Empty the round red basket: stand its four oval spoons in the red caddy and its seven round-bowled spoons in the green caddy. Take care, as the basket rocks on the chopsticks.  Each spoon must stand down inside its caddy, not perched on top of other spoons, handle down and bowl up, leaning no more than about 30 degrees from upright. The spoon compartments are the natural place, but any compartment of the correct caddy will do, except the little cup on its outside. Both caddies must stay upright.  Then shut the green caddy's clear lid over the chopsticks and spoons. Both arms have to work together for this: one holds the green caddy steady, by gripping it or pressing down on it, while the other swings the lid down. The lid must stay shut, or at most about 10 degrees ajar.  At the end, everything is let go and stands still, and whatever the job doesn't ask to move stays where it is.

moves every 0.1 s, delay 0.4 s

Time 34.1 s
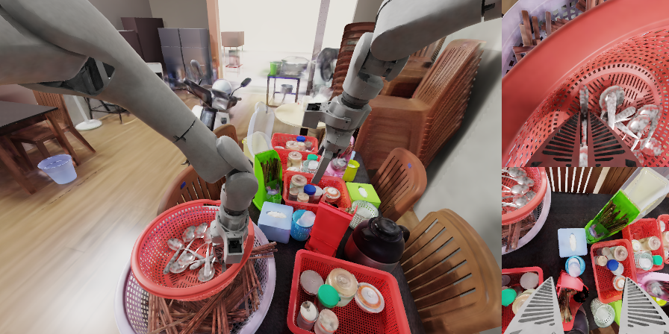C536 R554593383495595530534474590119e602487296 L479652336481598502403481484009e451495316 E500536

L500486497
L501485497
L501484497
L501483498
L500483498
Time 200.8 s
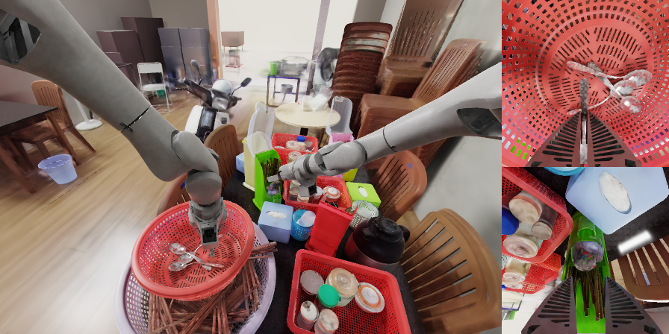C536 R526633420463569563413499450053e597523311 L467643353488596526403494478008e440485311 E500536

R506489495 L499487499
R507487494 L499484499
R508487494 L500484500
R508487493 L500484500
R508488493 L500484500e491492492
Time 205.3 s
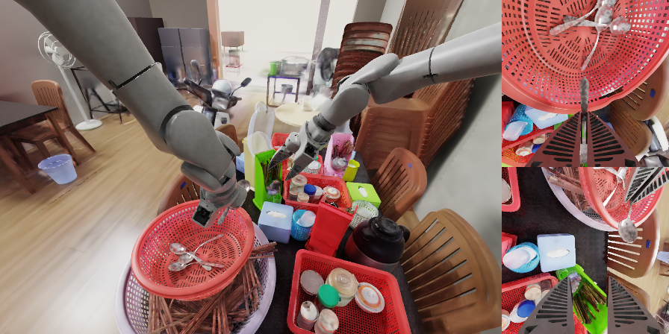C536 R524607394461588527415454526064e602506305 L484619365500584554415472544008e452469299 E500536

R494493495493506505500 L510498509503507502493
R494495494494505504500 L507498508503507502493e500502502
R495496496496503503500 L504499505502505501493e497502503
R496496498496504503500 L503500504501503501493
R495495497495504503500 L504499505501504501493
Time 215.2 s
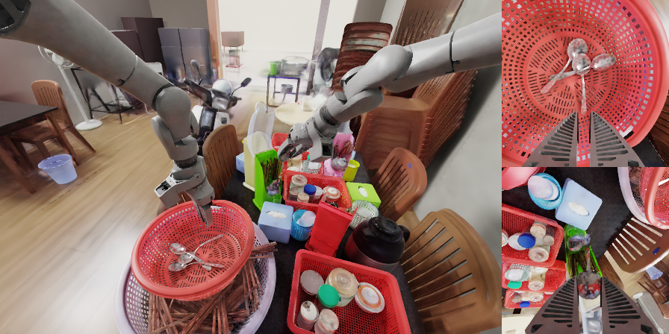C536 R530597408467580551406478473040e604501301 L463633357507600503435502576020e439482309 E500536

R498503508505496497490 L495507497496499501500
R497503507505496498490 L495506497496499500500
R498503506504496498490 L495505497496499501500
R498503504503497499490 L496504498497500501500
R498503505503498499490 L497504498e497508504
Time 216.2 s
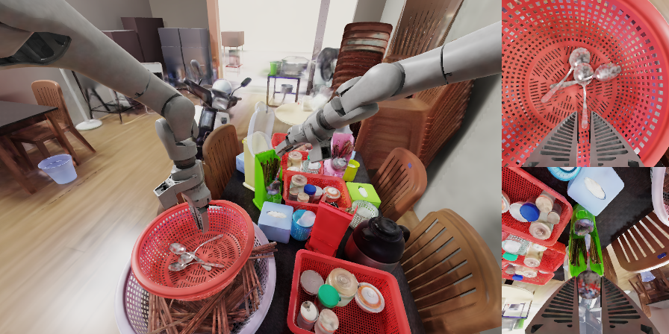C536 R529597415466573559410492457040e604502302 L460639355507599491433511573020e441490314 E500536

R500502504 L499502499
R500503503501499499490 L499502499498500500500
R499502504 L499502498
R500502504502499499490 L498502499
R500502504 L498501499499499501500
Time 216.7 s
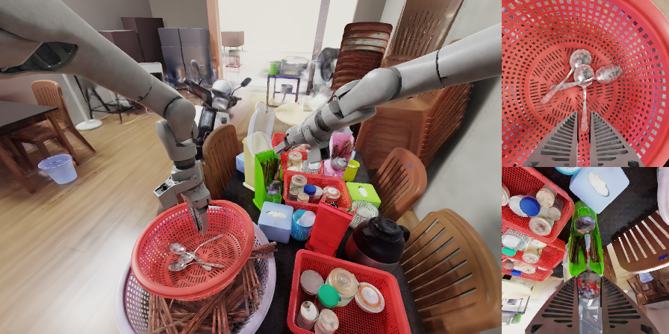C536 R528598416465572560411495454040e603502303 L459640355507599489432513572020e442493315 E500536

R499502503501499500490 L498501499
R499502503501499500490 L499502498498499501500
R500501503502499499490 L500502498
R500502503 L499502499
R500502503501499499490 L499501498498500500500
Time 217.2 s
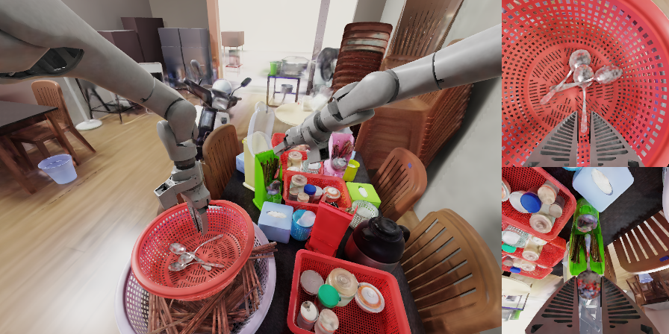C536 R527598417465571561412498453040e603503303 L459641355507599487432514572020e442494315 E500536

R500502504 L499501499
R500502503 L498502500
R500502501 L498501499
L498500500
hold
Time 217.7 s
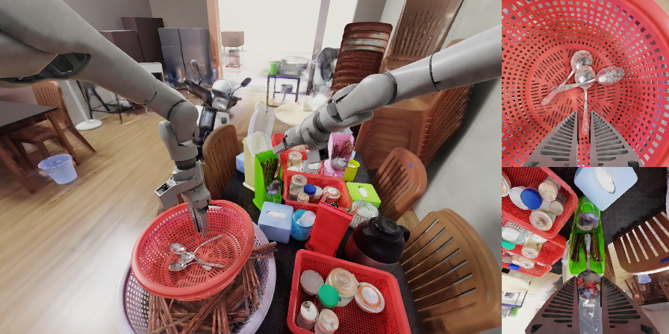C536 R527599418465571561413500451040e602503304 L459641354507599485432516571020e444495316 E500536

hold
hold
hold
hold
R499504502502499501490 L500506499
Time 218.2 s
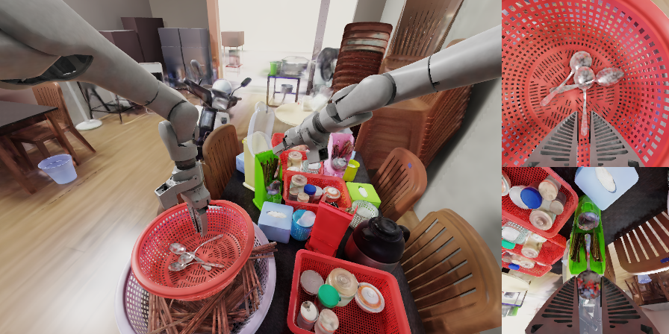C536 R527599419465571562413500451040e602504304 L458641354506599485432516571020e444496316 E500536

R498508504503498502490 L500512498501500499500
R497512504502498502490 L501516498
R497512504502499502490 L502516497501500498500
R498511505502499502490 L503516497
R498511504502498502490 L503516497501501498500
R499510504 L503514498
R500512503 L502510498
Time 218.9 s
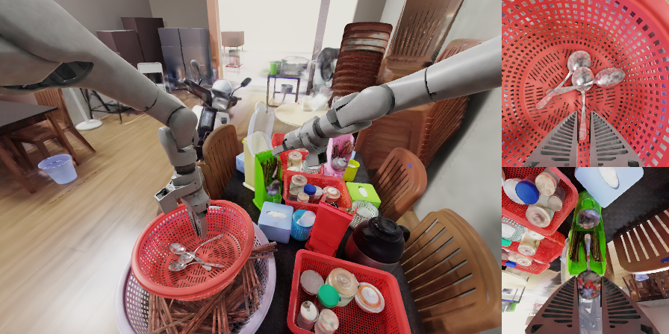C536 R526602421462568563414500449040e603507305 L458646354507599485432515572020e443498317 E500536

R499514502 L501508500e494505501
R498515501 L502507500e494505501
R498516501 L501507499
R499516501 L501506500
R498516500 L502506501
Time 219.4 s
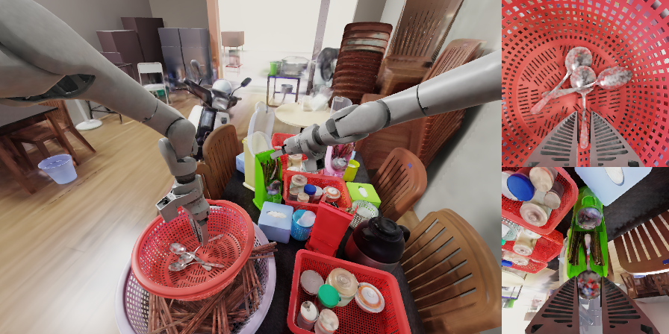C536 R525607423460565564415500447040e603511306 L458652352508599486433516572020e442501318 E500536

R498515500499500499490 L502506502
R499510500 L503504502
R499510501 L503502503
R499514501 L503500503
R498516500 L504500503
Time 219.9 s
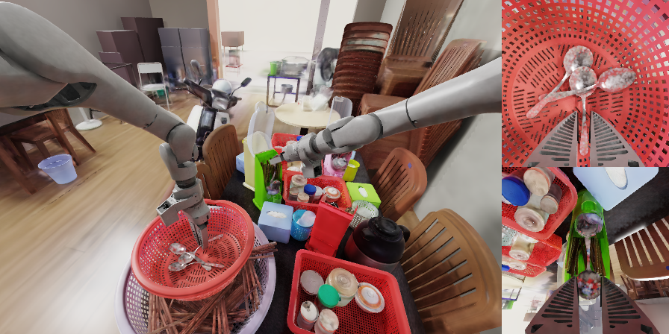C536 R525614423460565564415500447040e601516308 L458655351508599485433516572020e440504319 E500536

R498515500 L503500503
R498515501499500500490 L503500503
R498515501e492506505 L503500502
R497515500 L502499501
R498510500
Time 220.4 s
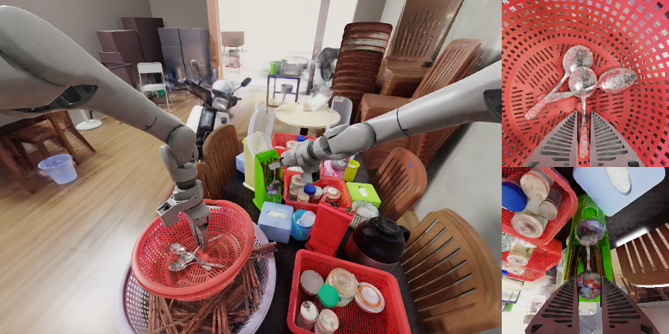C536 R525621424460566564415500447040e599520309 L458656351508599485433516572020e440504319 E500536

R498511500499500500490 L501500500501500500480
R499513501 L501500500501500500480
R499516501 L501499499500500499494
R498516501498500500490 L500499500500500499494
R498516500 L500500500500500500494
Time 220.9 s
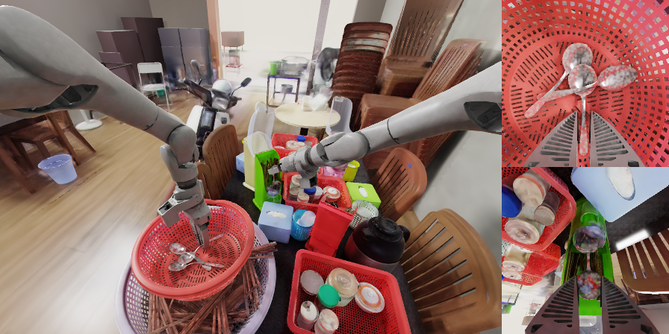C536 R524627424460567563415500447040e597523311 L459656352508599486433516572013e440504319 E500536

R498516499
R498517499
R498512499
R498505499499501500515 L503496503503500496494
R498499500500501500515 L506492506507500492494
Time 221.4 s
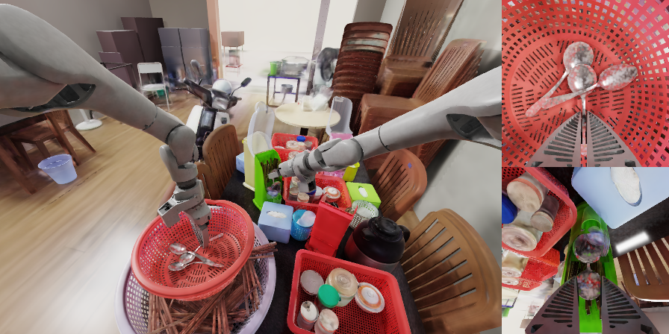C536 R524634425461568562416500446040e595527312 L459656352509599487433516572007e439504318 E500536

R499499501500501500514 L507489510509500491494
R499498501500500500505 L505492507506499494494
R499498501 L505491506508499492494
L505489506511500488494
L505490505508500490494
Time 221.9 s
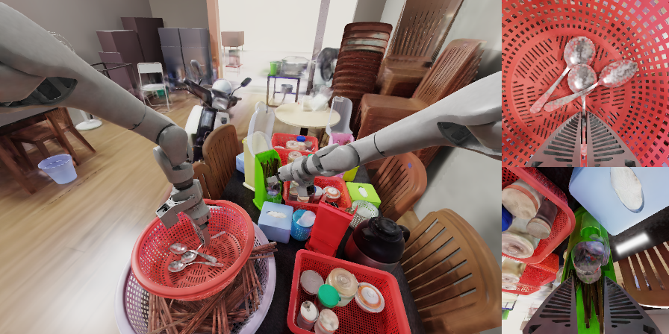C536 R524638425461569562415500447051e593530313 L461654353515598492434516574007e434501317 E500536

R501495497 L504493505505499494494
R504491493 L502496503504500496494
R507488492 L501497502504500496494
R509488492 L501496503504500497494e480504490
R508488493 L501496503504500497494e480505490
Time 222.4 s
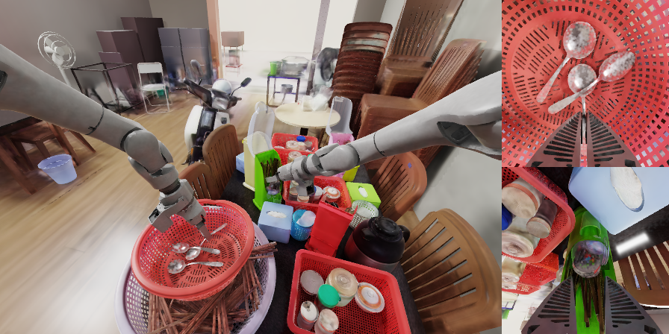C536 R524638425461568562415500447053e594530312 L464650356530595505436516575007e419498311 E500536

R508488493 L500498499503499496494
R508488493 L501498499503499496494
R508487493 L502496502503500496494
R506491496 L501497502502500497494
R506491496 L502498501502500497494
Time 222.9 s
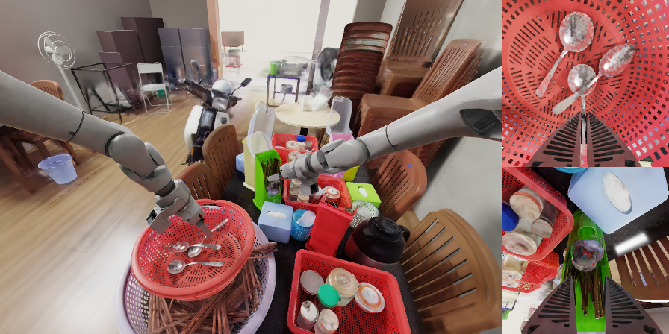C536 R525633420461569561415499447053e598524310 L464649357535593511437515577007e411499307 E500536

R507491494 L503497501503500497494
R507488494 L503497502504500496494e483508489
R507487493 L502496503504500496494e482510488
R508488493 L502498501503500496494
R508488493 L502498501503500496494
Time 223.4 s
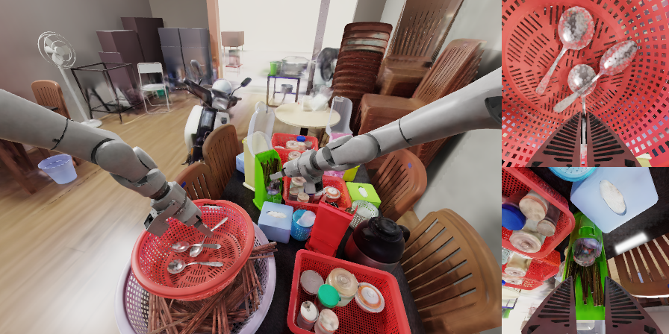C536 R527627417461569561415499447053e601519308 L465648357540590515438515577007e406500304 E500536

R508488493e505485494 L504497501503500496494
R507488492e505485493 L503497500503500496494
R503490496 L502498500502500497494e489508491
R502495499 L501494499507500492494e476516477
R503500500 L499492496511500488494
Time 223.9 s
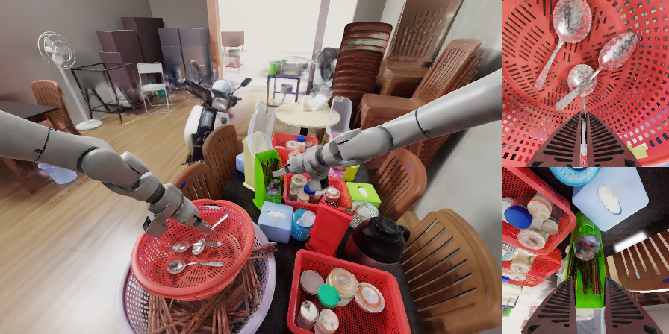C536 R530621413461569561415499447053e605514305 L466646359546586521439514578007e399503299 E500536

R503501500 L501487496507499490494
R503502500 L502482501502499496494
R503502500 L502483502
R502501500 L500486499e493498488
L500488498e493500488
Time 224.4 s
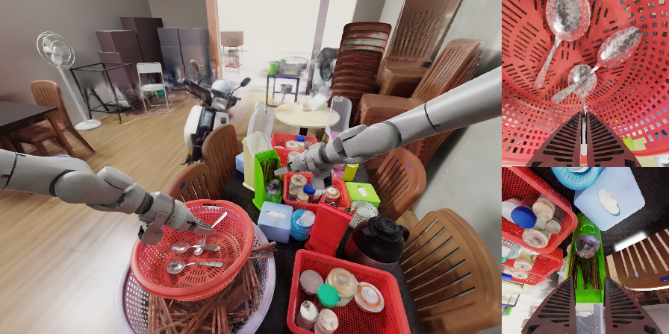C536 R530618412461568561416500446053e606511303 L466644358555578530440512579007e391509291 E500536

L500490498
L500492498
L500492499
L500493498
L500493498
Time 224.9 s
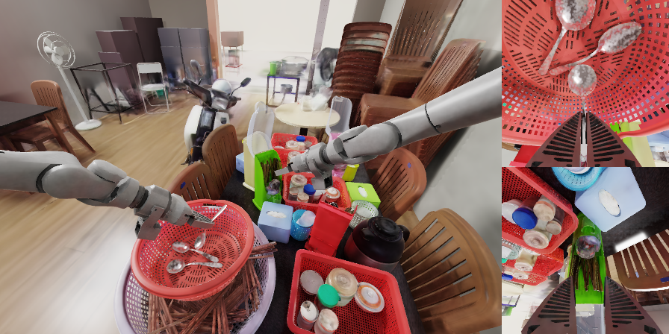C536 R531619412461569562415500447053e606511303 L467636359557576531440512579007e387508285 E500536

L500494497
L500495498
L500496498
L500496497
L500496497
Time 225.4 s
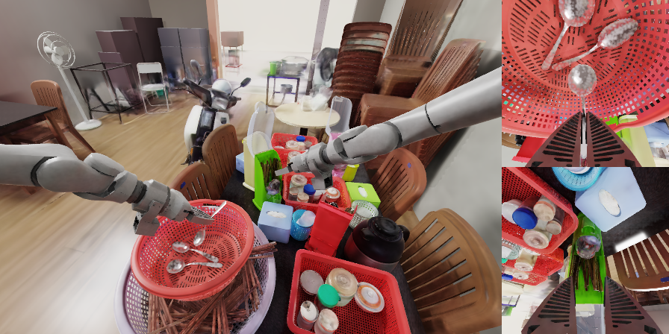C536 R531619412461569562415500447053e606511303 L467633360557576531440512579007e386507283 E500536

L501497497
L501497497
L500498497
L500498498
L500499497
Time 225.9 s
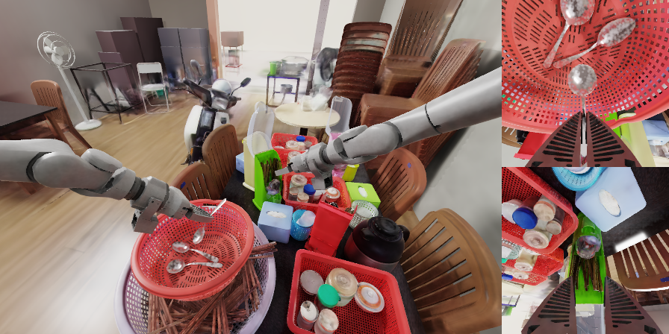C536 R531619412461569562415500447053e606511303 L467630360557576531440512579007e385506281 E500536

L501498497
L500498497
L500498497
L500499497
L501499497
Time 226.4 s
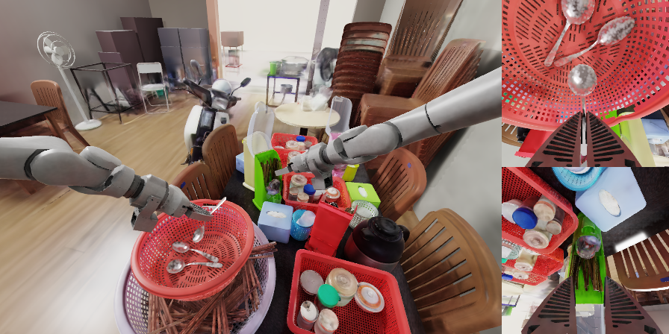C536 R531619412461569562415500447053e606511303 L467629360557576531440512579007e385505280 E500536

L501499497
L500498497
L500498497
L501499497
L501501497
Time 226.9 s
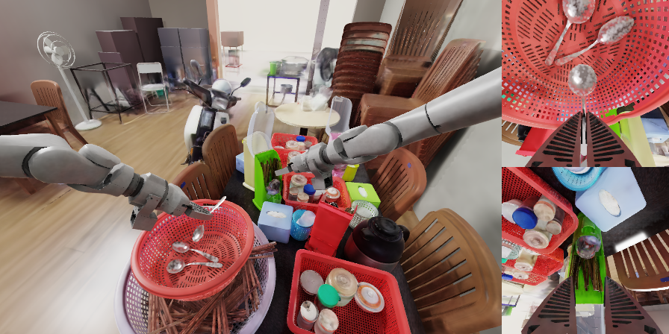C536 R531619412461569562415500447053e606511303 L467627360557576531440512579007e385505279 E500536

L500501497
L500501498
L500501498
L500501498
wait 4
R499496497496504502512 L501497501497493497494
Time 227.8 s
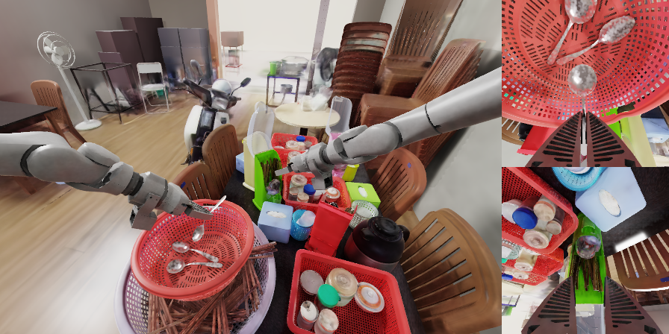C536 R531619412461569562415500447053e606511303 L467627359557576531440512579007e385505279 E500536

R498492495493509504512 L503493502493486495494
R496488494492510505507 L504490504492484495494
R497489493491510505500 L504489505492484496494
R497489493491510505500 L504491506492484495494
R497489493492510505500 L505491506492484495494
R497490493492510505500 L506493506492484495494e503493504
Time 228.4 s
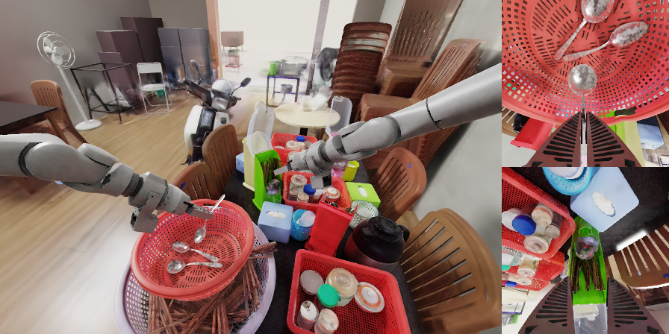C536 R531617411463571560412494454064e606509303 L468625359556576532432521570007e384505278 E500536

R496490493491509505500 L507493505491484496494e504492505
R496490493491509505500 L507491509492484496494
R498490494492510505500 L508492509493484495494
R497490494492510505500 L507495508492483495494
R497490494491510505500 L508494509492483495494e506492508
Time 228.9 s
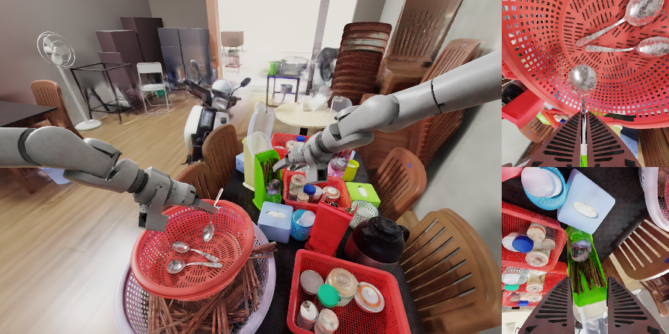C536 R530613407467577555406480472064e605506303 L471621360553577535418538542007e384504278 E500536

R497490495491510505500 L509495509492484496494e508490510
R496491494492510505500 L508494510493484496494
R496491494492509505500 L509495510492484496494
R496491494492509505500 L509496508492483495494
R496491494492510505500 L509497509492483496494
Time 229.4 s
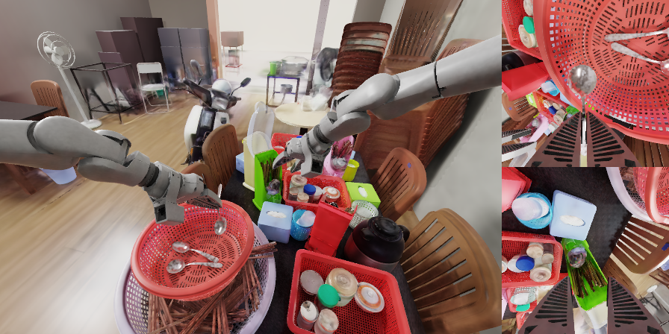C536 R529609404470582549405469494064e605505303 L476618363549578538414550509006e386501281 E500536

R495491494492510505500 L510498508491483496494e511492514
R496491494492510505500 L510499509492484496494e513492515
R496492494491510505500 L510499509492484496494
R495493494491510506500 L510499508491483496494
R495494494492509506500 L509501507491483496494
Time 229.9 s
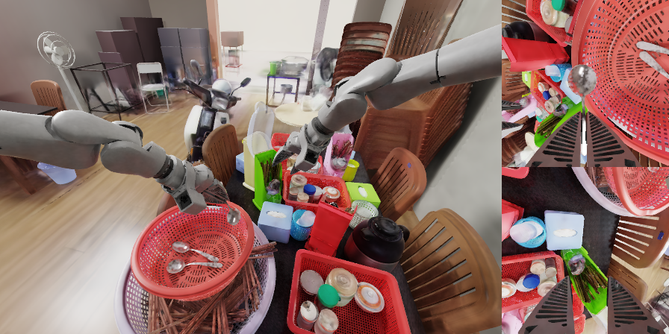C536 R529606400471586542409462515064e604504303 L481615367545580539421556476006e390499285 E500536

R495495493492509505500 L509502507491484496494
R496494494492510505500 L509502507491484496494
R496494495492510505500 L509502509491483496494
R496495495491510506500 L508502509491483496494
R496495495491511506500 L508503510492483496494
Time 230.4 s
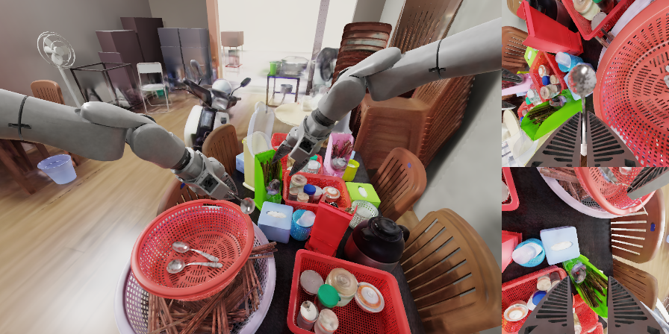C536 R527604397470589534417458537064e603504304 L488613371541583539438556446006e396496292 E500536

R497496495492511505500e498498501 L508503510492483496494
R496496495492510505500 L508503509492484496494
R497495496493509504500 L508503509492485496494
R497496498495506503500 L504503506494489498494
R497497497496506503500 L503503506495490498494
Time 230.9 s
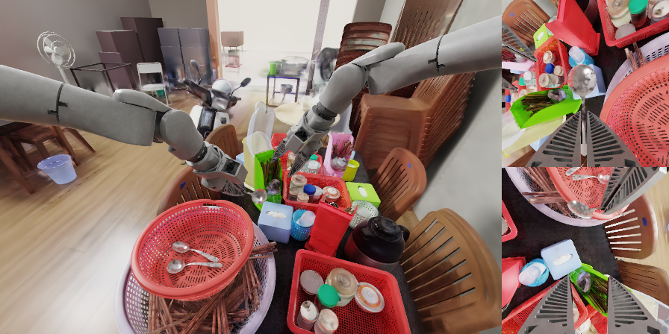C536 R526602393467591525430458557064e603505304 L494613375537585537463550422006e402496299 E500536

R496497496495507504500 L505502507495489497494
R496496496494507504500 L504502507495489498494
R496496497495506504500 L504503506495490498494
R497498498496506503500 L504502506495491498494
R496498497496505503500 L503502505495491498494
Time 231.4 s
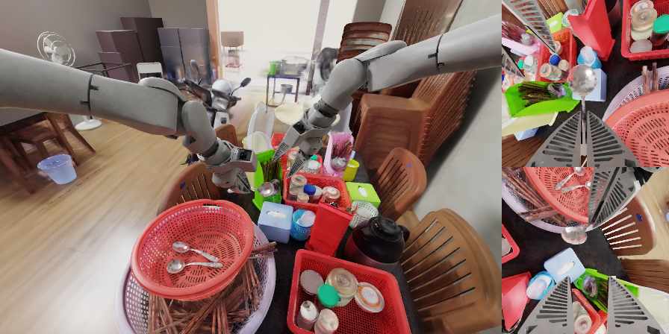C536 R526601391465591520440461570064e602505304 L499613378536587534484541410006e408497304 E500536

R495498496496504503500 L502501505496492498494
R497498499497503502500 L500501503498495500494
R497497500498503502500 L500501503498495500494
R496497499497504503500 L502501503497494499494
R496498498497504503500 L502501504497494498494
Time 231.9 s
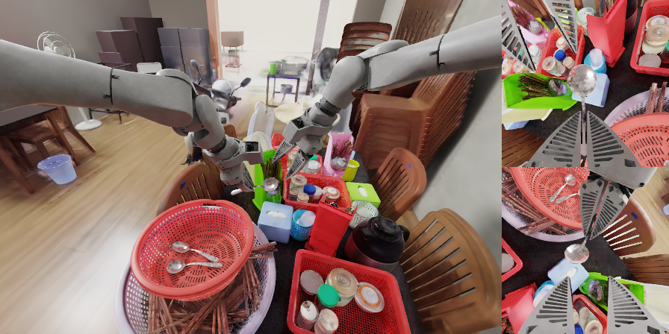C536 R525600389462591517449465579064e603506304 L502614380535588532501533406006e412499307 E500536

R497498498497503502500 L501501504497495499494
R497497499498503502500 L500501503498495499494
R497497500498503502500 L501501503498495499494
R496498499498502502500 L500501502498496500494
R496498499498502502500 L500501503498497500494
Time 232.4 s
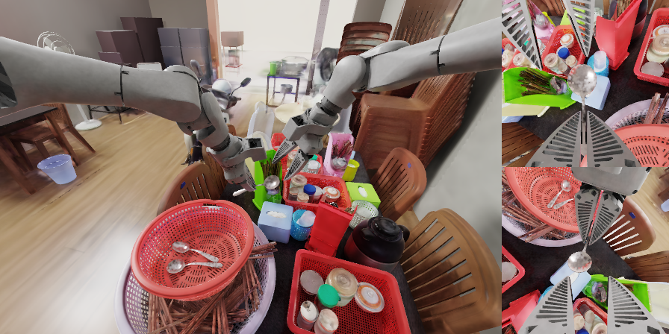C536 R525600388460591514455467583064e603507304 L503614381534589530511528405006e414500309 E500536

R496498499498502502500 L501500502498496499494
R497497500498503502500 L501501502498496499494
R497497500498503502500 L500501502498496500494
R497498500499502502500 L500501502498496500494
R497498499499502502500 L500500503498496499494
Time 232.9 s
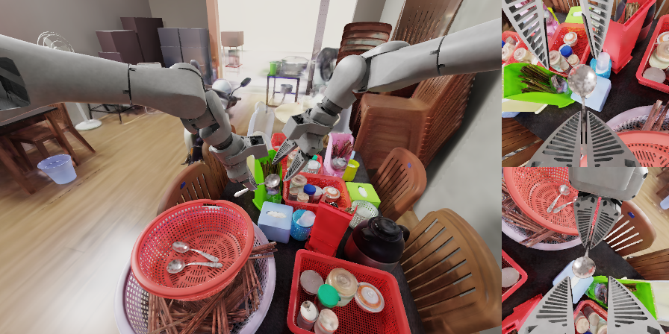C536 R525600387459590513459469586064e603507305 L504614382534589529518525405006e416501310 E500536

R496498499498503502500 L500501502498497499494
R496497499498503502500 L500500502498496499494
R496497499498502502500 L500500502498496500494
R496497499498502502500 L500501503499497500494
R497498501
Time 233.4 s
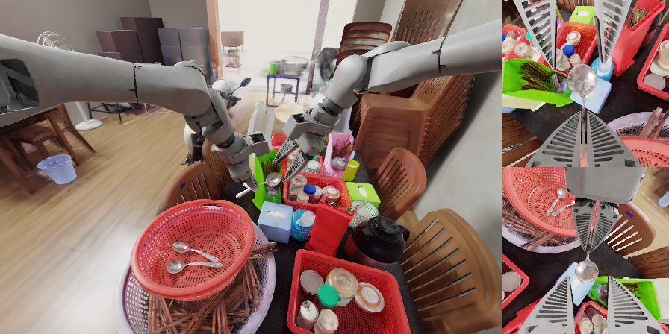C536 R525600387458590512463471588064e603507304 L505615383534590528524521405006e417502312 E500536

R498498501
R497498501
R497498501
R498498500
hold
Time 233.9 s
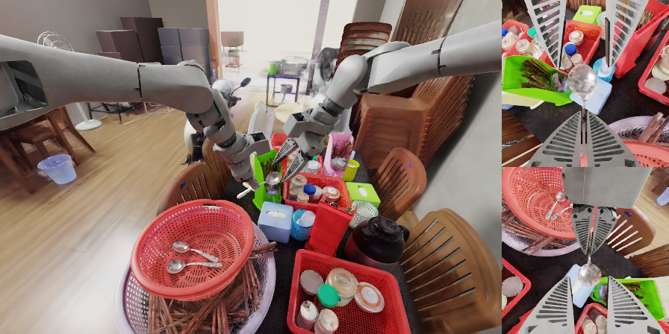C536 R524600386457590511466473590064e603508304 L506615384533590528528519406006e418502312 E500536

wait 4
R497505501501499501500
R494510502
R493515502501499502500
R493515503501498502500
R494515503
